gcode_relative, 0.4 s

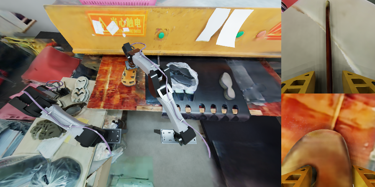R 544 82 156, 45 14 -88, 27 -96 -1, 47. L 369 732 16, 61 35 -71, 51 -86 2, 30. Camera 48 0 704, 40 0 -92, 1 -100 0

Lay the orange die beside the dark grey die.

T1 G91 G1 X-23.3 Y-10.1 Z34.2 A0.7 B-0.5 C-0.1 S2.9
T2 G91 G1 X-16.8 Y-17.3 Z58.3 A-0.9 B0.5 C-0.3 S29.6
